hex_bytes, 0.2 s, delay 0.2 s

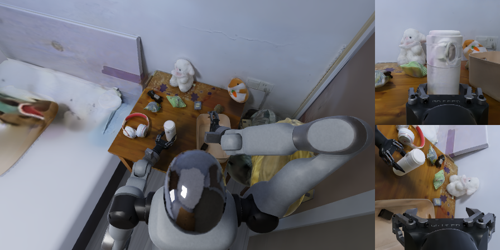R 89 928 548, -27 65 71, 11 -71 69, 101. L -112 1181 623, 48 17 86, 87 -1 -49, 66. Camera 1271, -1 87 50, 100 1 0

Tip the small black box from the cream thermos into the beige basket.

8008008008008008000007BA7F2807800800800C0F
